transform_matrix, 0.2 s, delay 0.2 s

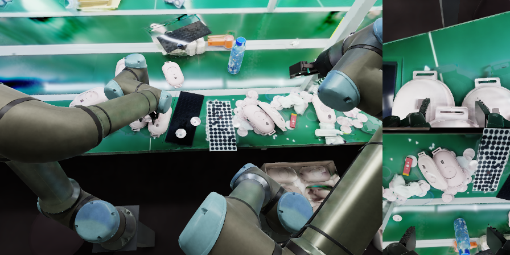R 379 -357 410, 47 3 -88, -1 100 3, 88. L 448 202 54, -21 1 -98, 25 97 -4, 57. Camera -101 28 948, 49 -3 -87, -4 -100 1
right matrix: -0.882 -0.009 0.471 0.379 0.005 1.000 0.028 -0.357 -0.471 0.027 -0.881 0.410; gripper: 0.088
left matrix: -0.945 0.249 -0.211 0.448 0.252 0.968 0.010 0.202 0.206 -0.044 -0.978 0.054; gripper: 0.057

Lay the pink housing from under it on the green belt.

left matrix: -0.945 0.250 -0.213 0.446 0.254 0.967 0.011 0.201 0.208 -0.044 -0.977 0.054; gripper: 0.017
